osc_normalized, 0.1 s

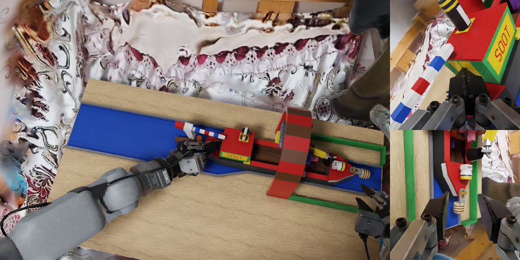R 404 -316 269, 72 16 -68, 69 -14 71, 35. L 549 9 204, 56 -75 -35, -78 -34 -52, 0. Camera 106 59 1290, 40 1 -92, 3 -100 0

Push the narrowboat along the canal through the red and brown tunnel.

[0.000, 0.000, 0.000, 0.000, 0.000, 0.000, 0.30, -0.004, -0.023, 0.000, 0.000, 0.000, 0.000, 1.00]
